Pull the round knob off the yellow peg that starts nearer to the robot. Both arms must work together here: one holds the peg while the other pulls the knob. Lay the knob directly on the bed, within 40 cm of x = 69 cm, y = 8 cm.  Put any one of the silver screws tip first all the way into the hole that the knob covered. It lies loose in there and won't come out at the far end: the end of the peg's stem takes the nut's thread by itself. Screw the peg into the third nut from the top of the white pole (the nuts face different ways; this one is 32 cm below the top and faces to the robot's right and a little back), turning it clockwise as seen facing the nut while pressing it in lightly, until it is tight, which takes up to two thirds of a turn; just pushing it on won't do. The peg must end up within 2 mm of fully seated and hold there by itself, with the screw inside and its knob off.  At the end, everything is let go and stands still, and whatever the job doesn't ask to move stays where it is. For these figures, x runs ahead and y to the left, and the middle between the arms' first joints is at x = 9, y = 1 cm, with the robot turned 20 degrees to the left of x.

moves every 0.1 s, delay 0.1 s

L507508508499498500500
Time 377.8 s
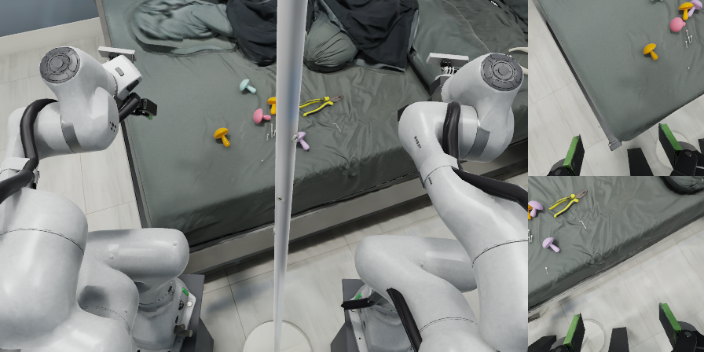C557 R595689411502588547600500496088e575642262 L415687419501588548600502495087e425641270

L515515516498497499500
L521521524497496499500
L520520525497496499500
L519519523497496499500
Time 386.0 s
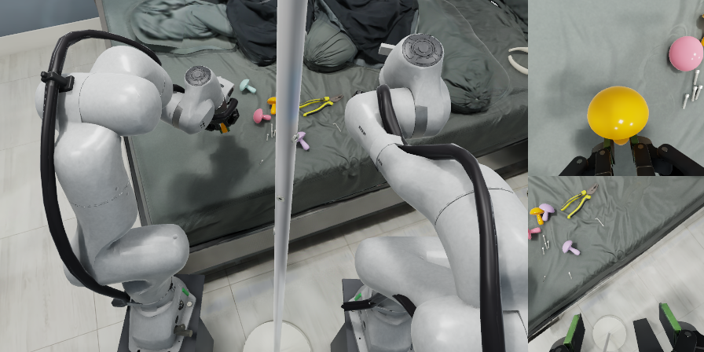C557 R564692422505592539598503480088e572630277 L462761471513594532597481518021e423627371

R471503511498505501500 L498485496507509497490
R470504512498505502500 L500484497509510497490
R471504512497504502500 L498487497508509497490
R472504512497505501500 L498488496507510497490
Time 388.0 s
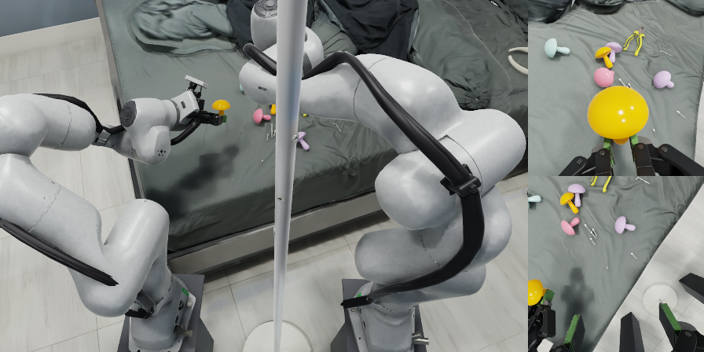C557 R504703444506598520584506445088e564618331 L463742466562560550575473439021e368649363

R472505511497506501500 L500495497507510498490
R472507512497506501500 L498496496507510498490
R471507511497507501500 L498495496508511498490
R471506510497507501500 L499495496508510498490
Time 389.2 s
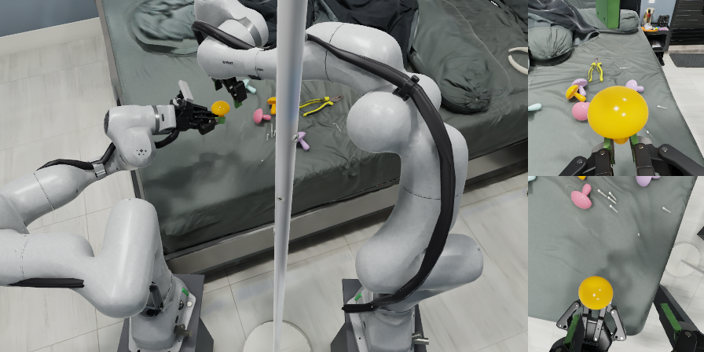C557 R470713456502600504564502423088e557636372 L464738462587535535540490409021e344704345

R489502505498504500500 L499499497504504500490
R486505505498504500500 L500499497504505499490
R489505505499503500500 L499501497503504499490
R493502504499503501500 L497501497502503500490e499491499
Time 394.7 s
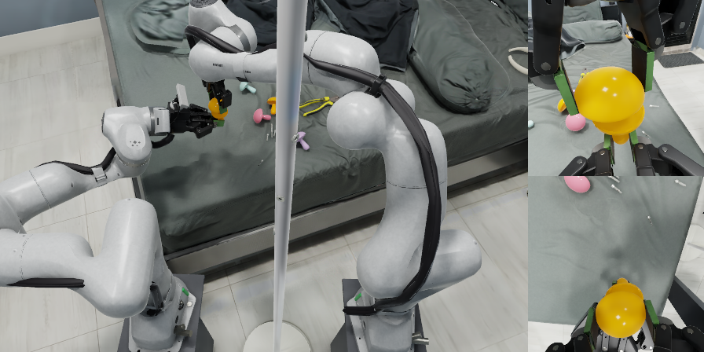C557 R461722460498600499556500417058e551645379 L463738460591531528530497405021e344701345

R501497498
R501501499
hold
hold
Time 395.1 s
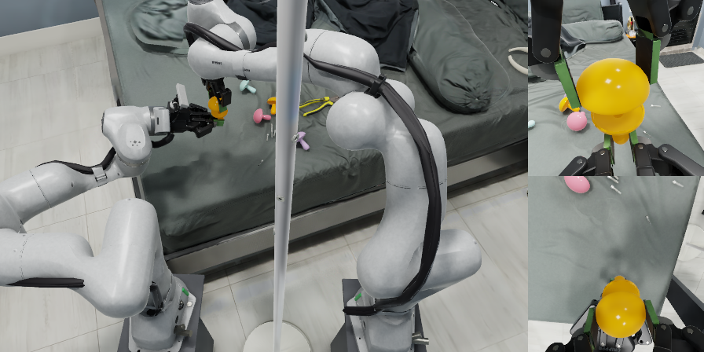C557 R462722459499600498556499417058e550645379 L463738460591531528530497405021e344701345

hold
hold
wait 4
R513499494500497500490
R525498489501494500490
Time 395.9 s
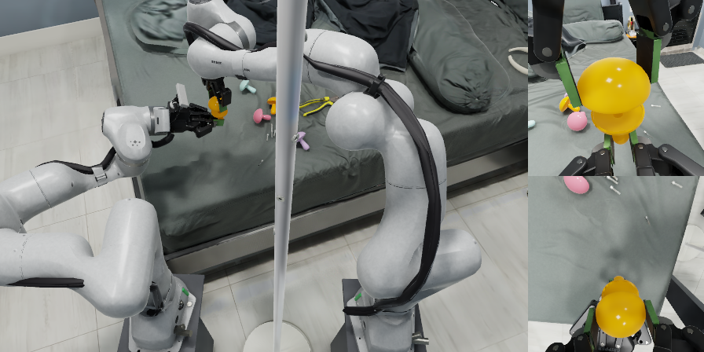C557 R463722459500600498558498419058e552642377 L463738460591531528530497405021e344701345

R535500485501491500490
R535503483501489500490
R530506485500489500490
R529509486500487501490
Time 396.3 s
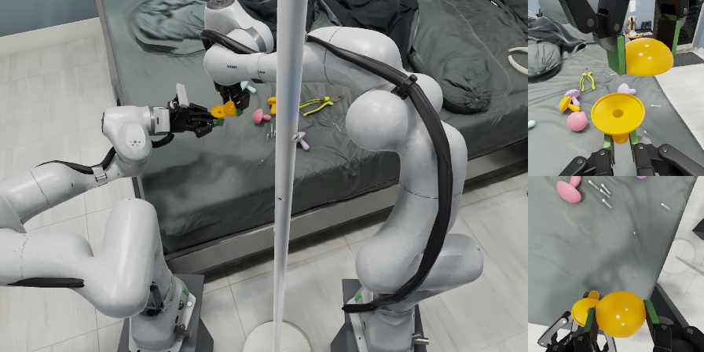C557 R477722453500600499570499428058e560634371 L463738460591531528530497405021e344701345

R530511485500484501490
R520510490501490501490
R518512491501490500490
R518516489501484500490
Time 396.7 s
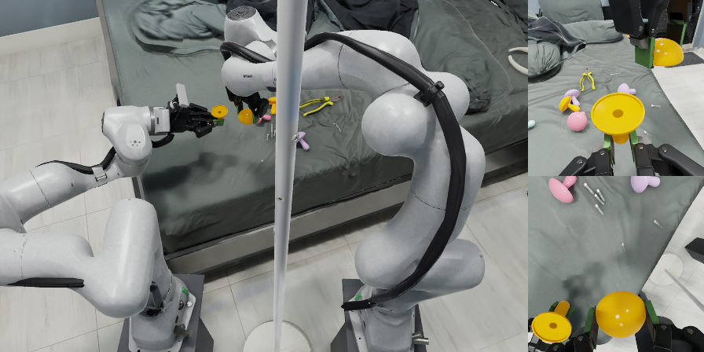C557 R485726448500600499582499443058e565628364 L463738460591531528530497405021e344701345

R525523489501482500490
R523524490501483501490
R518528490500483501490
R517531492500482501490
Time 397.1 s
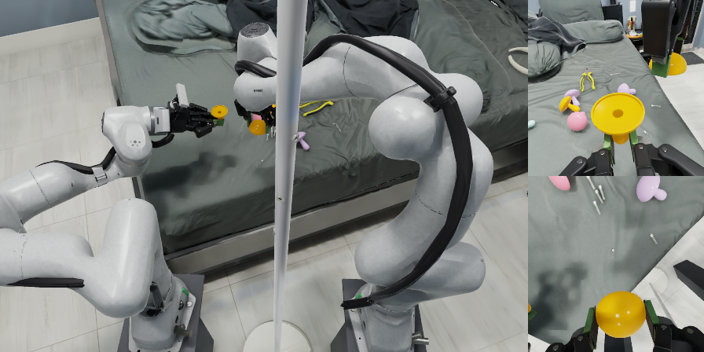C557 R495738444500600499595500470058e567626361 L463738460591531528530497405021e344701345

R511519496501490500490
R508520497501492500490
R508526496501488500490
R510532495500488500490
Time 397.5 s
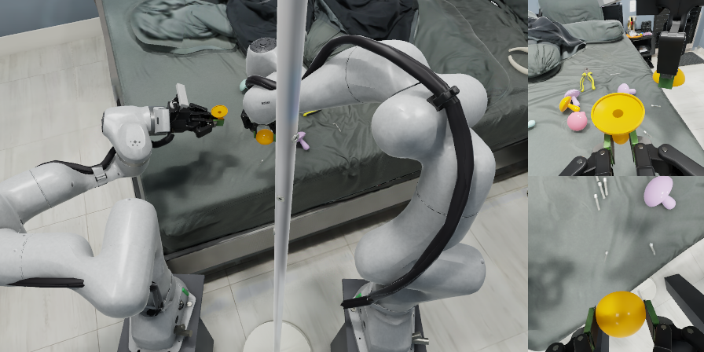C557 R498746442500600499599500484058e568627363 L463738460591531528530497405021e344701345

R508532498501490500490
R506530498501491500490
R506536497501491500490
R505523499501495500490
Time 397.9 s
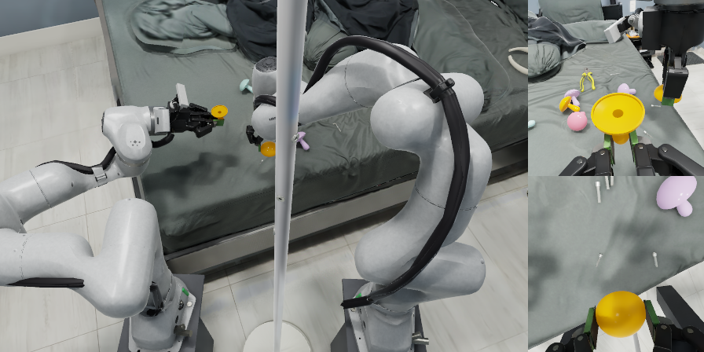C557 R502761441500600499600500499058e569630368 L463738460591531528530497405021e344701345

R502521500501497500490
R502526498
R502536497500497500490
R502526500
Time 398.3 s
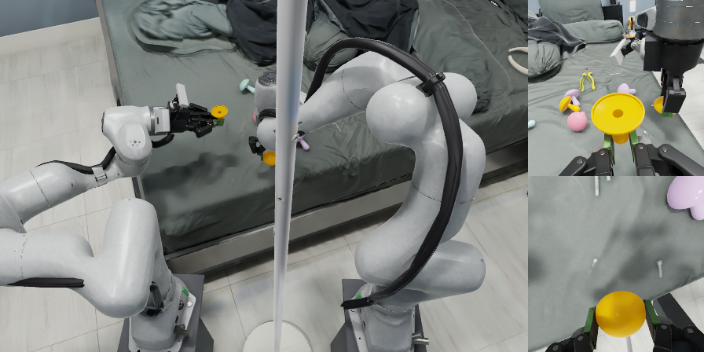C557 R503771440500600499600500502058e569634373 L463738460591531528530497405021e344701345

R501515502
R500513500
R500518498
R500516500
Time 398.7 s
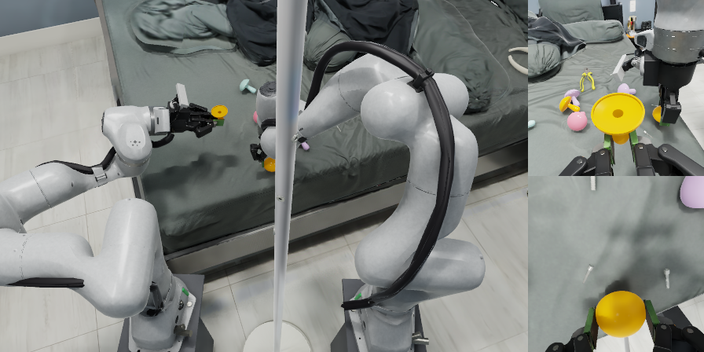C557 R503778440500600499600500503058e568637377 L463738460591531528530497405021e344701345

R500510501
R499507500
R499508500
R500508500
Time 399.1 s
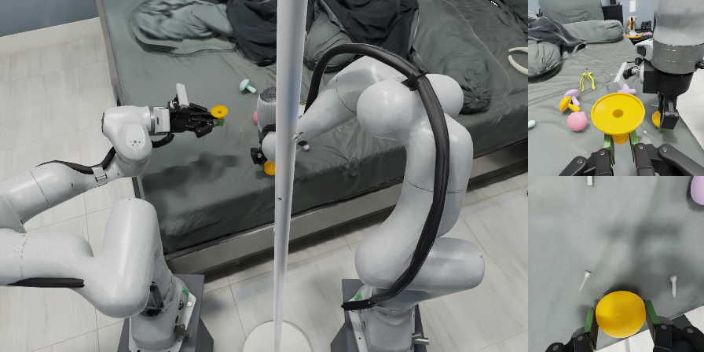C557 R503782441500600499600500503058e567640380 L463738460591531528530497405021e344701345

R500508500
R499507499
R499504500501500500515
R499502500501500500515
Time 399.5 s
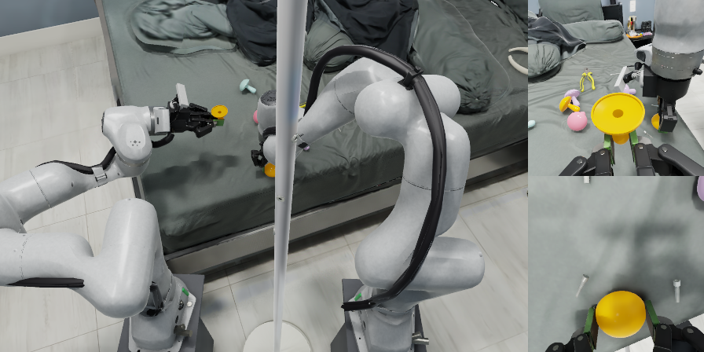C557 R503784440500600499600500503058e567641381 L463738460591531528530497405021e344701345

R500500500501500500515
R500500499500500500509
hold
hold
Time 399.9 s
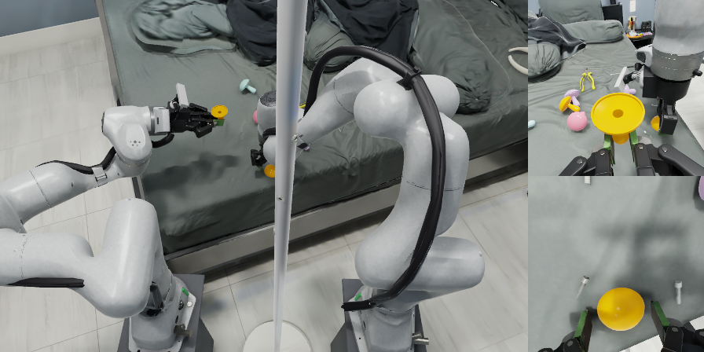C557 R503784440500600500600500503073e567641380 L463738460591531528530497405021e344701345

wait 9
R501488501
R502477501
R508463502500499500500
R512459503499497500500
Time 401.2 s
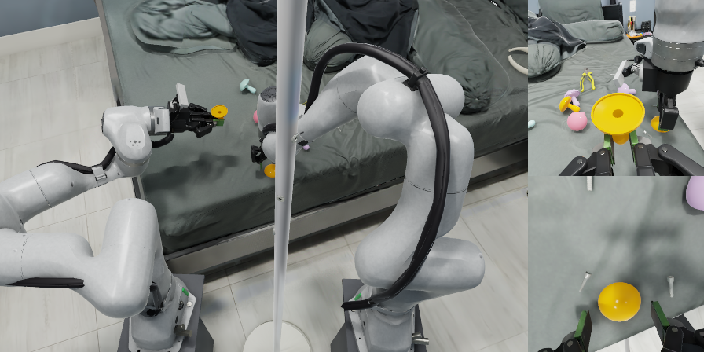C557 R504776441501600501600499503073e569637377 L463738460591531528530497405021e344701345

R521470508499496501466
R524483510499496501466
R522494509499496501469
R509496504500497500479
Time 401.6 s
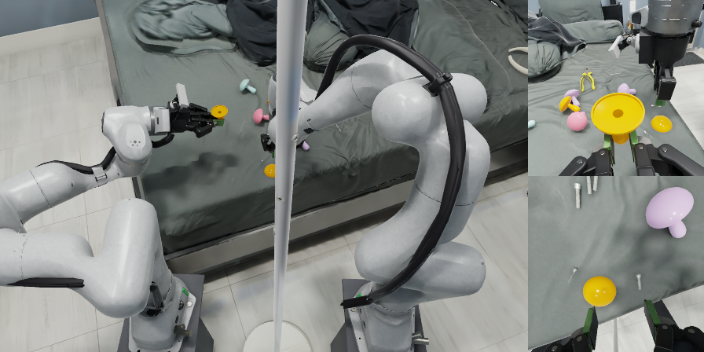C557 R514767445500600500600500509049e572632371 L463738460591531528530497405021e344701345

R505502502500498500472
R506508501499498500481
R511510505500499500483
R507508506500499501492
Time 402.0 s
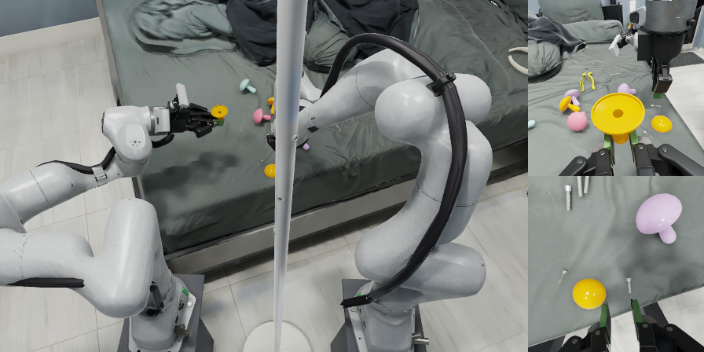C557 R517769446500600500599500511020e574632371 L463738460591531528530497405021e344701345

R504506504
R504506503
R504506504
R504505504500498500500
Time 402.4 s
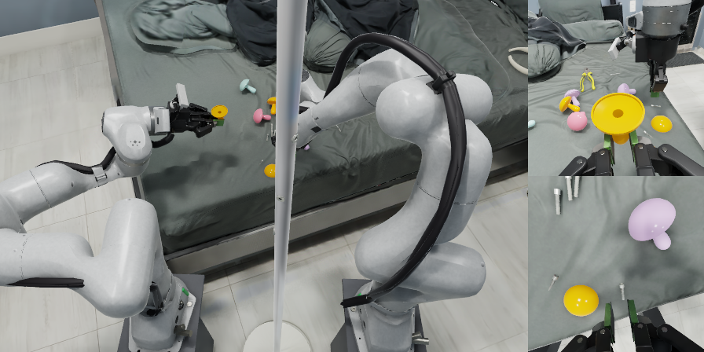C557 R520771447500600500599500512021e575633373 L463738460591531528530497405021e344701345

R504505504
R502504503
R500502502
hold
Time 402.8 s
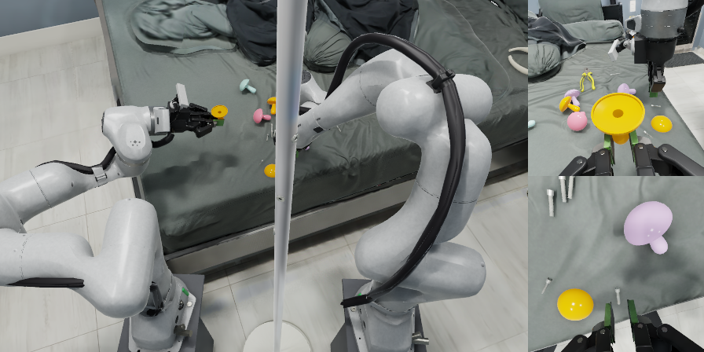C557 R521772448500600500599500513021e575634374 L463738460591531528530497405021e344701345

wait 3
R498507500
R498513500500501500500
R498520501500502500500
R499519503
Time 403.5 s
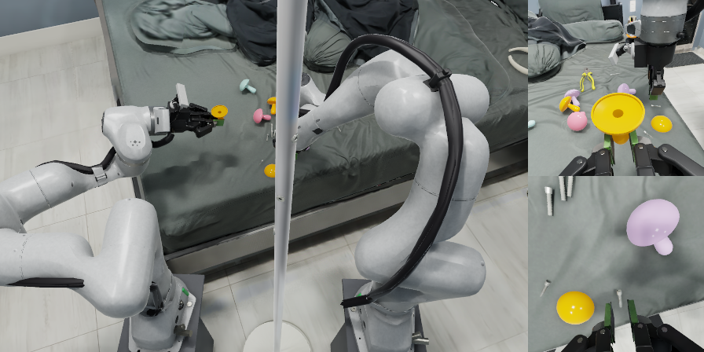C557 R520776448500600499599500512021e575636376 L463738460591531528530497405021e344701345

R499516503500501500500
R499508502
R499506501
R500507501
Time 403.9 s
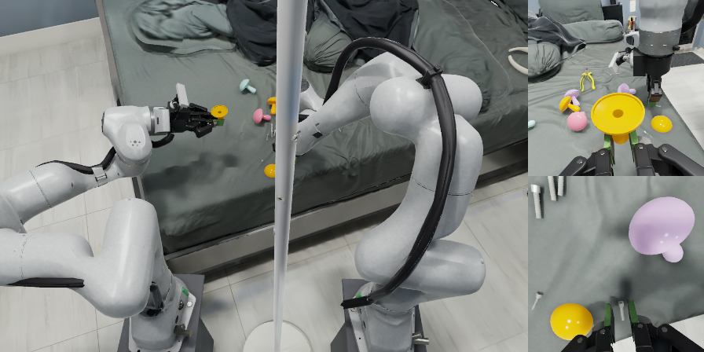C557 R520781448500600499599500511021e574639379 L463738460591531528530497405021e344701345

R500510501
R500509501
R499507501
R499507501
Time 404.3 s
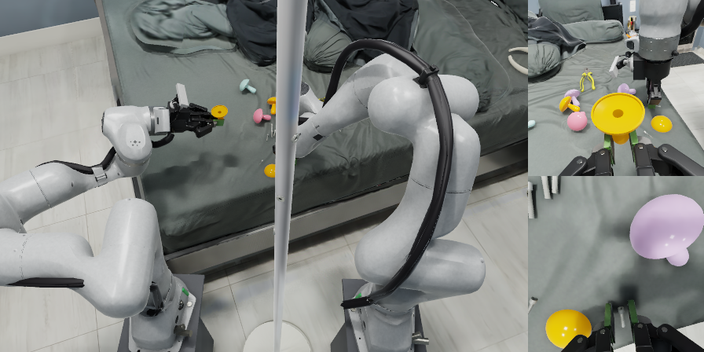C557 R520784448500600499599500511021e574640381 L463738460591531528530497405021e344701345

R499507501
R500504501501501500479
R500502501501501500479
R500503500500500501482
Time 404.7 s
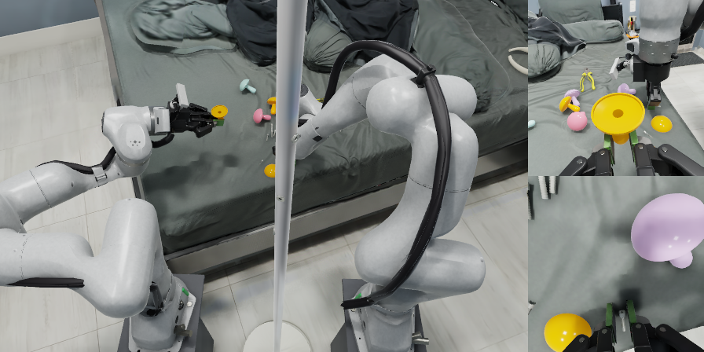C557 R520785449500600500599500510007e573641381 L463738460591531528530497405021e344701345

R499502499500500501492
R499502499500500501495
R499502499500500500495
R499502499500500500495
R499502499
R499502499
R499502499
R499502499
R499502499
R499502499
R499502499
R499502499
R499502499
R499502499
R499502499
R499502499
R499502499
R499502499
R499502499
R499502499
R499502499
R498488499501498502495
R497474500502497503495
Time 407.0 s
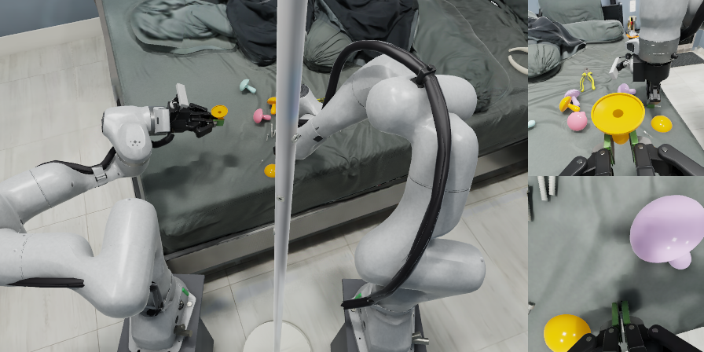C557 R519784449499600500599501512006e574639379 L463738460591531528530497405020e344701345

R496457500506494507495
R495452500508490510495
R492457498509489513495
R493462499509489513495
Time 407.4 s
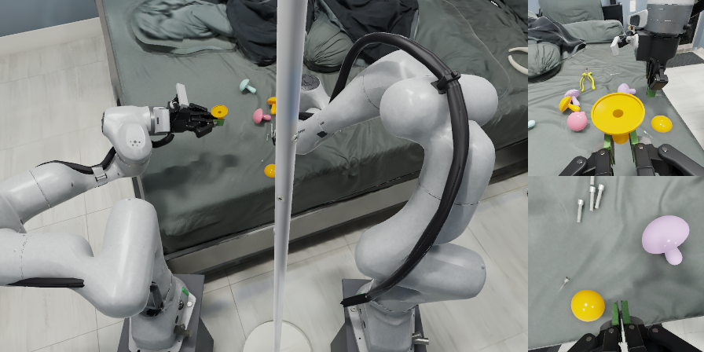C557 R516766450485598511596512525006e578631370 L463738460591531528530497405020e344701345

R490465500510489513495
R489466499510489512495
R488467500509489512495
R488468500509489512495
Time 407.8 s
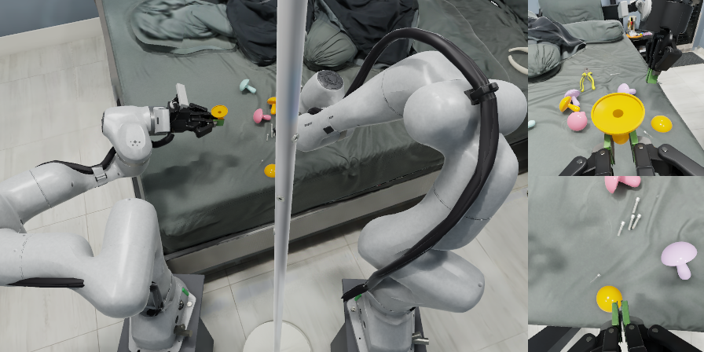C557 R511752451466592521588523543006e587627362 L463738460591531528530497405020e344701345

R487470501509489513495
R487473501509489513495
R486474501510489513495
R485474501510489512495
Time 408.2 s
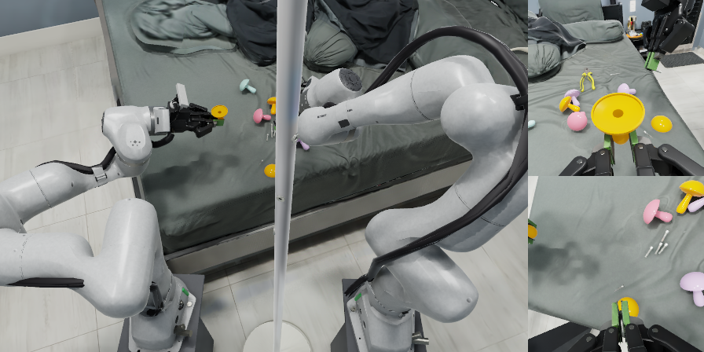C557 R505738453444578528572530562006e604632363 L463738460591531528530497405020e344701345

R484475500510489512495
R484476501509489512495
R484477502509489512495
R483478502510488512495
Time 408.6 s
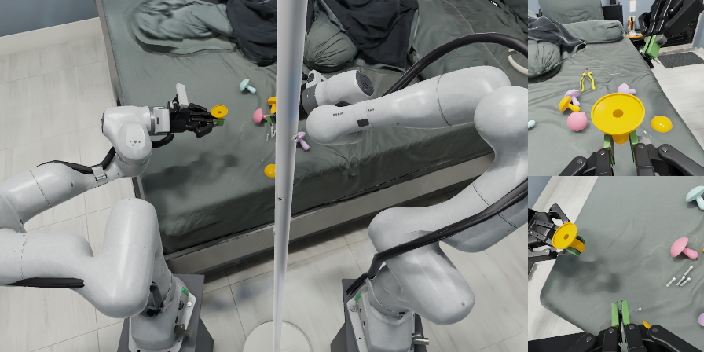C557 R498728453427563527556531577006e619645367 L463738460591531528530497405020e344701345

R482479503510489512495
R481481503509489512495
R480483504510489512495
R478484504510488512495
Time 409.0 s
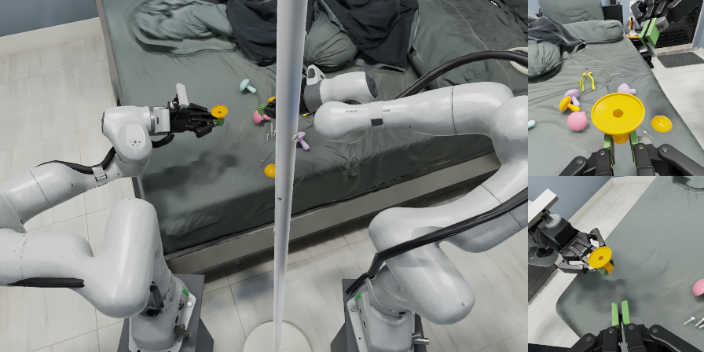C557 R491720455415547524540527588006e629661373 L463738460591531528530497405020e344701345

R477486503509488512495
R477487504509488512495
R475489505510489512495
R473491505510489512495
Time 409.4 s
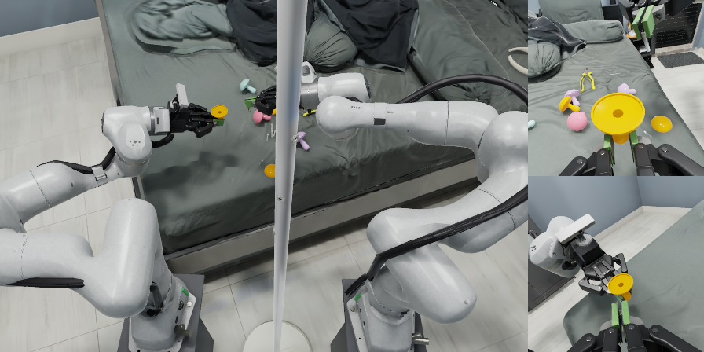C557 R481714456405528514520519596006e631685381 L463738460591531528530497405020e344701345

R470495505510488511495
R471497506509489510495
R481499505505493507495
R485501503504496505495e487509508
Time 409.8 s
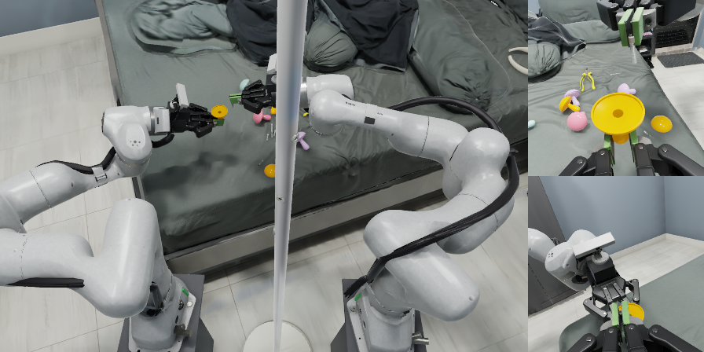C557 R469714458401512503504508600006e625705388 L463738460591531528530497405020e344701345

R488502502504496503495e490498507
R486503503503496503495
R487504503502497502495
R491503501502498503495
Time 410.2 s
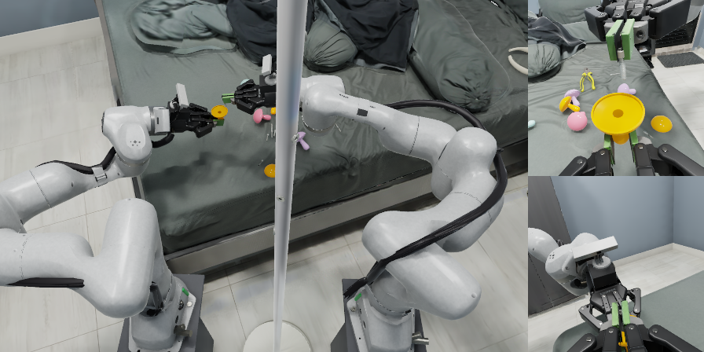C557 R464715459400508499499504600006e621708390 L463738460591531528530497405020e344701345

R494502501502498502495e494495504
R493502501502497502495e494489505
R492501501502497501495
R492502501501498501495
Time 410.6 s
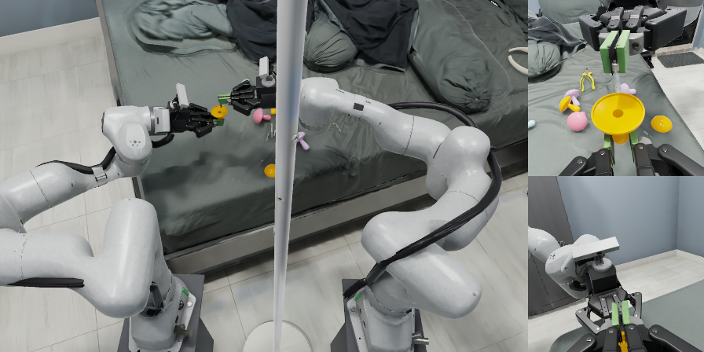C557 R462715460400506496496501600006e619708392 L463738460591531528530497405020e344701345

R495503501
R498501500e498495502
Re499491502
hold
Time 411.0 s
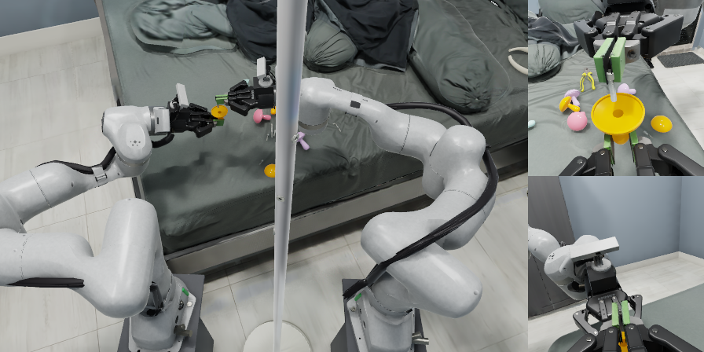C557 R461716460400505496496501600006e617708393 L463738460591531528530497405020e344701345

hold
hold
hold
hold
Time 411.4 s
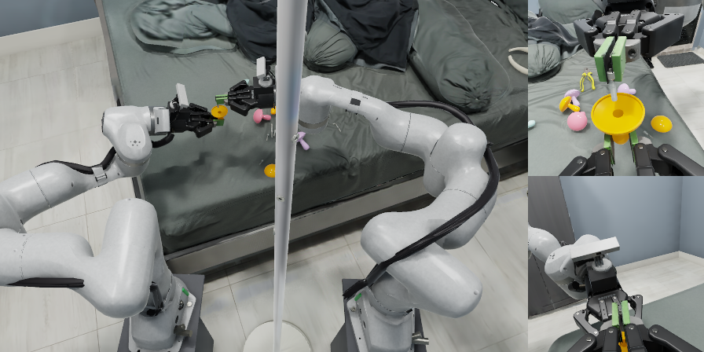C557 R461716460400505496496501600006e617707393 L463738460591531528530497405020e344701345

hold
R500503500
R501505499
R501509499
R501510499e500494501
R501511500e500491501
R501509500
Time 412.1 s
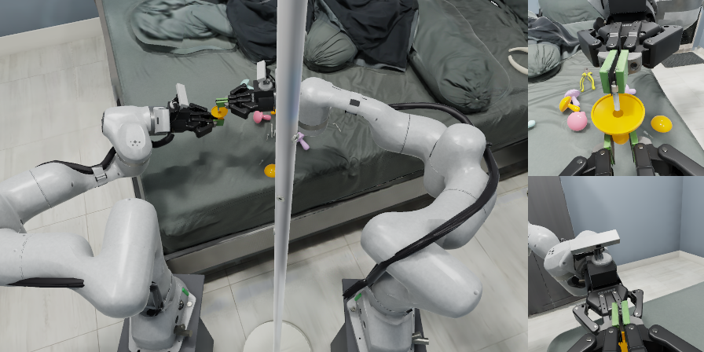C557 R461720459400505496496501600006e617707393 L463738460591531528530497405020e344701345

R500506500
R500508500
R500507501e498491502
R500507501e498488502
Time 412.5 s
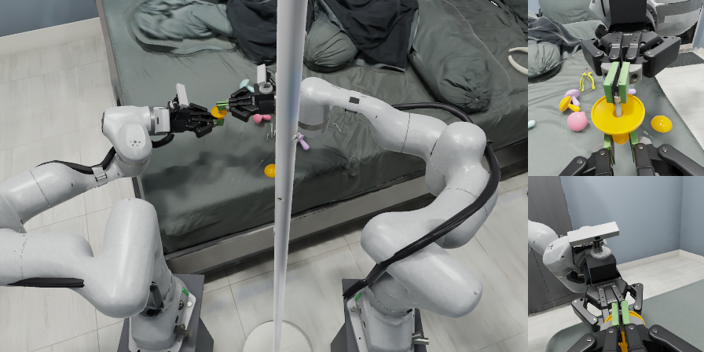C557 R461723459400505496496501600006e617705393 L463738460591531528530497405020e344701345

R500504501
hold
hold
hold
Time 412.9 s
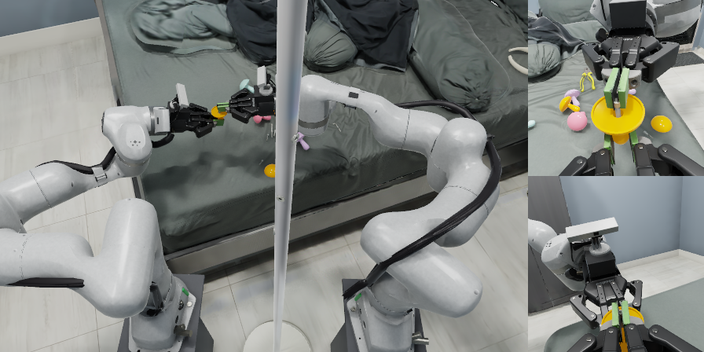C557 R461724459400505496496501600006e617703393 L463738460591531528530497405020e344701345

hold
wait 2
R500500500500500501516
R500500500500500501516
R500500500500500500515
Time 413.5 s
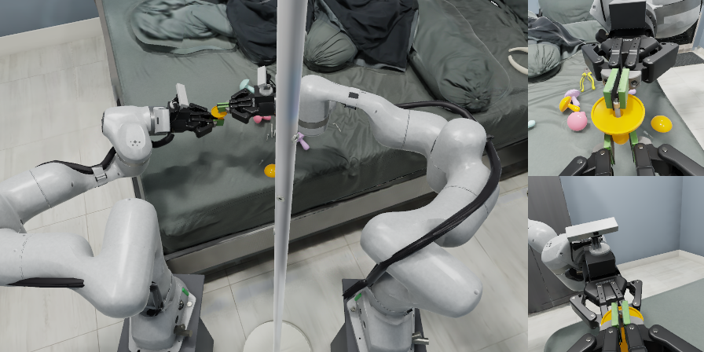C557 R461724459400504496496501600016e617703393 L463738460591531528530497405020e344701345

R500499500501500500506
hold
hold
hold
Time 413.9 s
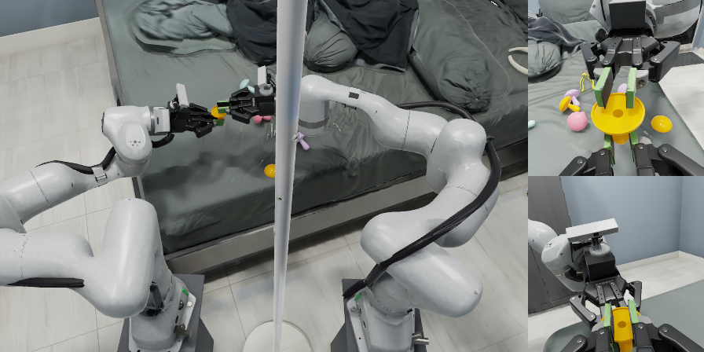C557 R461724459400504496496500600022e617702393 L463738460591531528530497405020e344701345

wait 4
R502494501497502499500
R505488501495505498500
R506486500492509495500
R506488499489512493500e505463497
R504492499488513493500e500463498
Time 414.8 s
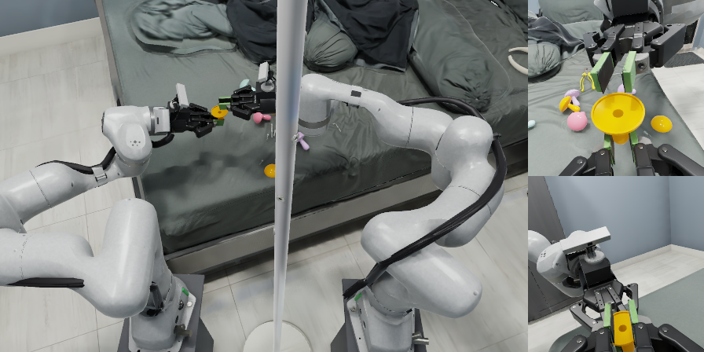C557 R463719460401510507508512599022e618696392 L463738460591531528530497405020e344701345

R503493500488513493500
R503495501488513494500
R502496500488513493500
R501496500488513493507
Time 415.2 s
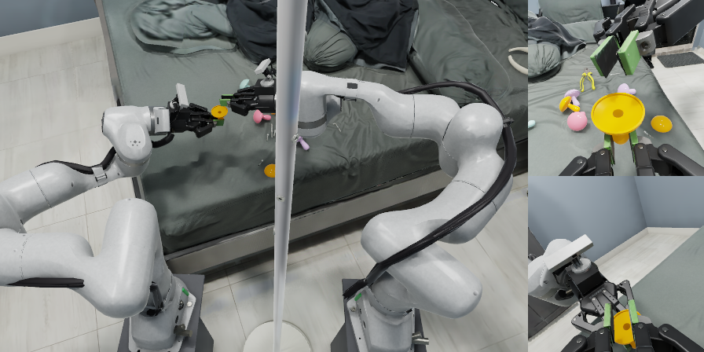C557 R465717460405520523528528592022e617683392 L463738460591531528530497405020e344701345

R501496500488513493507
R501496500488513494508
R502499500488513493500
R501498501488513493506
